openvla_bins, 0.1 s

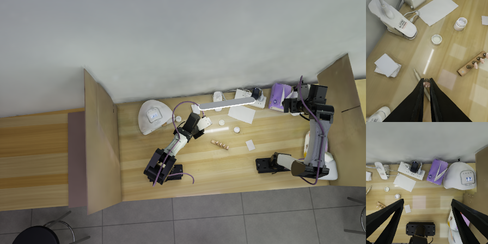R 537 -95 1170, -3 -22 97, 100 -8 2, 90. L 107 25 1381, 51 -13 85, 51 84 -18, 10. Camera 1423, 0 -23 -97

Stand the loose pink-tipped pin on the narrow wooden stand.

128 128 128 128 128 128 255 134 134 127 129 132 141 12
